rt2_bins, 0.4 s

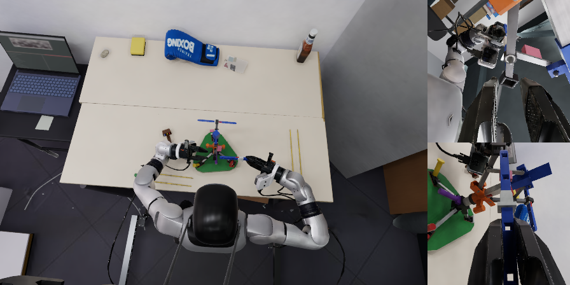R 234 -111 220, 44 86 -24, 49 -1 87, 10. L 252 50 186, -15 -97 21, 83 -1 56, 20. Camera -13 14 1079, 33 1 -94, 6 -100 1

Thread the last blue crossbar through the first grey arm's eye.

0 127 128 128 128 127 129 255 128 128 128 128 128 128 193
